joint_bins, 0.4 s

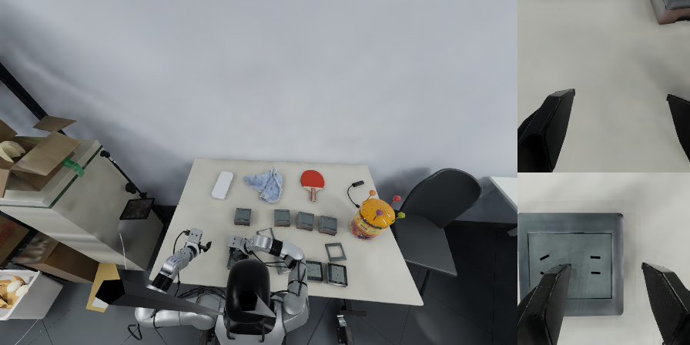R joints -84 -22 58 1 62 74 10, 253 78 61, 7 47 -88, 99 -16 0, 50. L joints 13 85 25 -24 -86 42 2, 280 250 111, 71 -20 -67, -26 -97 0, 68. Camera -80 -26 1033, 65 3 -76, 5 -100 0

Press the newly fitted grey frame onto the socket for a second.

141 136 114 113 146 147 96 217 128 128 128 128 128 128 128 213
